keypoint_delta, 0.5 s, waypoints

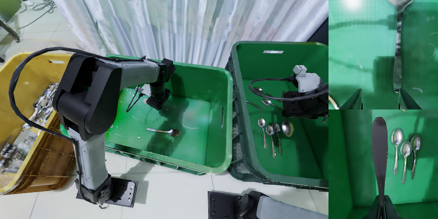R 363 399 190, 10 98 19, 99 -7 -14, 4. L -56 564 322, -3 100 2, 50 0 87, 35. Camera 653, -5 88 47, 100 6 0

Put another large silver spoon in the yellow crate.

R525675522489503471480505473 L501548530493499512494501502
